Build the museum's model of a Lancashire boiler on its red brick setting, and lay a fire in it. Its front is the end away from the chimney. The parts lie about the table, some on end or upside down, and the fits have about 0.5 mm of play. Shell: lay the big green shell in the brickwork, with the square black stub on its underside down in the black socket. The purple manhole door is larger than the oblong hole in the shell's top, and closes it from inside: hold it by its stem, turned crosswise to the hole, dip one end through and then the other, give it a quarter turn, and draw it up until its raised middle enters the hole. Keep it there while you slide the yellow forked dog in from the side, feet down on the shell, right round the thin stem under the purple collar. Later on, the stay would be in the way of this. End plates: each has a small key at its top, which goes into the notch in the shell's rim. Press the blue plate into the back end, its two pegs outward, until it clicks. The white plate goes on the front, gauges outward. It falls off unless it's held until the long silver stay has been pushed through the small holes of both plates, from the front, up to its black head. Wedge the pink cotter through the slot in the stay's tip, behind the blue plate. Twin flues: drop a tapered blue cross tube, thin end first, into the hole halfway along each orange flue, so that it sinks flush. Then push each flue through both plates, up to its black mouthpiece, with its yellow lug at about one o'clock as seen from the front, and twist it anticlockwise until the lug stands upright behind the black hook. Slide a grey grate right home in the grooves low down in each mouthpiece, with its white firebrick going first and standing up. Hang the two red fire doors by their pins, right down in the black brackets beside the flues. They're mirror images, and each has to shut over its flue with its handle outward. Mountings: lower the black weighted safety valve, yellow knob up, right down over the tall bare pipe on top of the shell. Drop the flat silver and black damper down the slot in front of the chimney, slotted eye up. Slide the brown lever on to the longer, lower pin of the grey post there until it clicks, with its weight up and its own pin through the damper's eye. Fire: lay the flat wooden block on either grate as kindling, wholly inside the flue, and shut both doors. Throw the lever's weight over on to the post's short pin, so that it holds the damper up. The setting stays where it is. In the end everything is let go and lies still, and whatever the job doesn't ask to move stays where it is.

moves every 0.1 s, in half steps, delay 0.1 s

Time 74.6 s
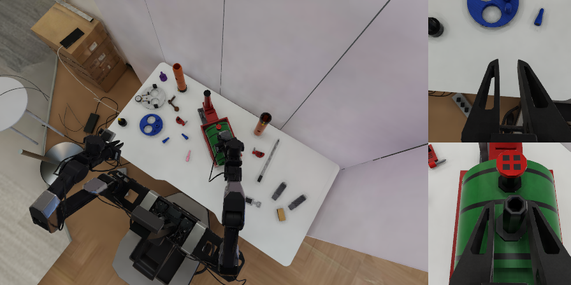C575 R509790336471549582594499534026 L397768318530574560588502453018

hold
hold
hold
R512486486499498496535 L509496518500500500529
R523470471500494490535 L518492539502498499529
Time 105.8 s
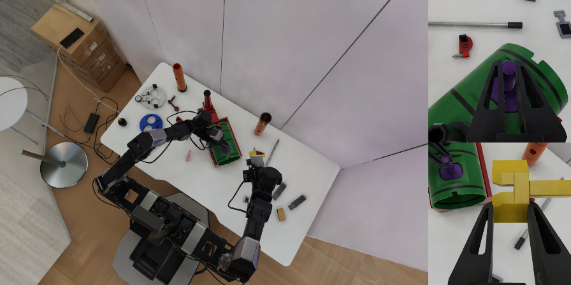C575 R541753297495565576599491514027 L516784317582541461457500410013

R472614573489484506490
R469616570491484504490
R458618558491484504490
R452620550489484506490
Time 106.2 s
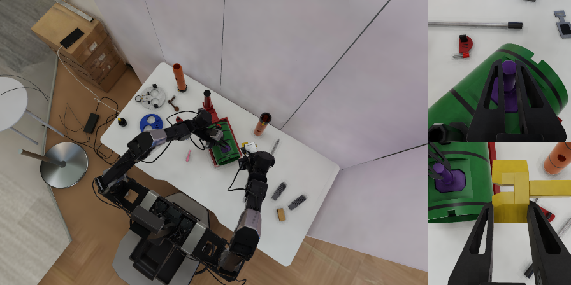C575 R536773311486568572597495524027 L516784317582541461457500410013

R447604532491486504490
R448588521494490505490
R459556505495494504490
R470530500
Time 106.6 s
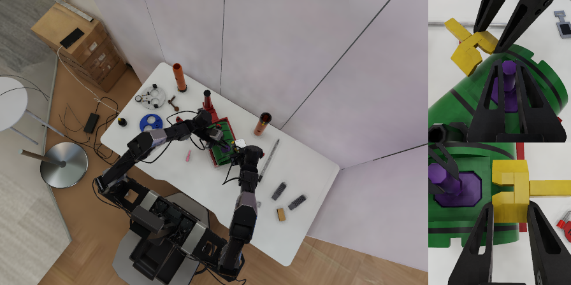C575 R527792317478572566595499532027 L516784317582541461457500410013

R482506499502498499490
R488494497
R492494496
R499496498
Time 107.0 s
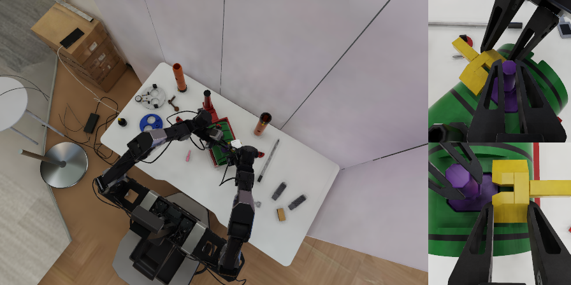C575 R523793317477571566594499534027 L516784317582541461457500410013

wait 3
R499502498
R496502498502500496490
R495504496
R492502496502498496490
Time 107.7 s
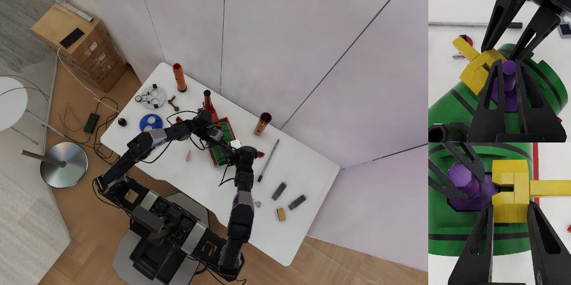C575 R523793317478571567594497533027 L516784317582541461457500410013

R496506498
R497510500499500498490
R499514498
R499510498
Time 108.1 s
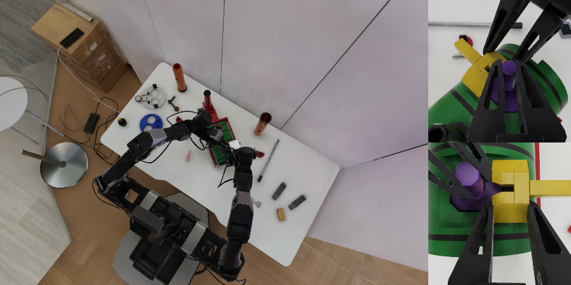C575 R523793317479571568594496533027 L516784317582541461457500410013

R498512497
R498510497
R498508497
R498508497
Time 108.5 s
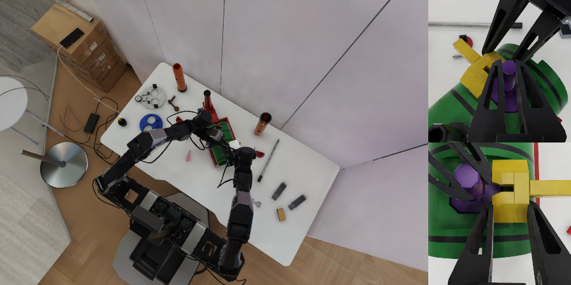C575 R523793317479570568594495533027 L516784317582541461457500410013

R498508497
R500500500500500500490
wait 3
R496500498498498501490
R490500497
R489498496
R489494496
R489494496
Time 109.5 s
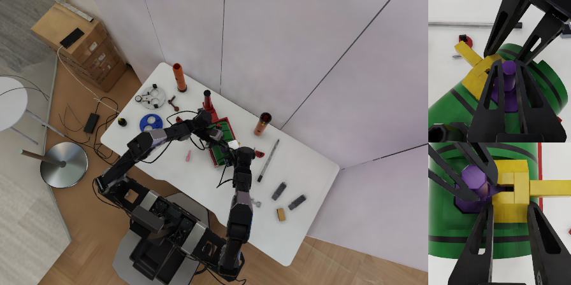C575 R521793317479571567594495534027 L516784317582541461457500410013

R492492496
R489494496
R485494496
R485496496
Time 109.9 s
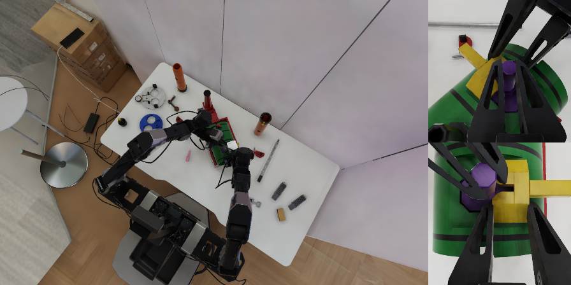C575 R520793316480571567594495533027 L516784317582541460457500410013

R481496494501498504490
R475496493
R475498493
R470498493498494504490
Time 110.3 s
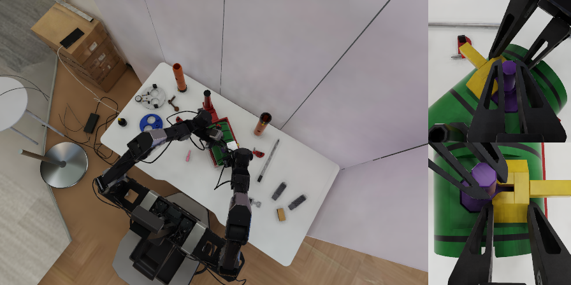C575 R520793316481571568595495531027 L516784317582541460456499410013

R464498492499494506490
R463498490499492506490
R466500491498490507490
R467504492496490505490
